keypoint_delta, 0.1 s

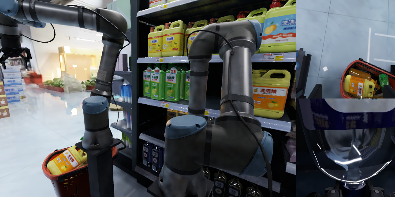R 499 321 873, 53 -20 83, -84 1 54, 35. L -713 8 817, -24 93 28, 53 -12 84, 88. Camera 538, 0 21 98, 100 0 0

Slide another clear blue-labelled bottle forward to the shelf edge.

R495500484467501522525500484 L500500500500500500500500500
